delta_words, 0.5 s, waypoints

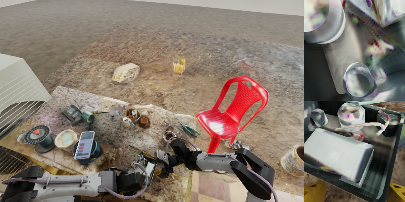R 34 791 272, -85 51 -12, -6 14 99, 65. L -91 791 192, 23 92 31, 77 2 -64, 50. Camera 851, 1 71 70, 100 -2 0

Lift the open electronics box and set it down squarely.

R left 27 up 40 near 13 tipaway 1 ccw 16 tipleft 5 close 1 L right 18 up 36 away 9 tipaway 4 ccw 15 tipright 5 close 1
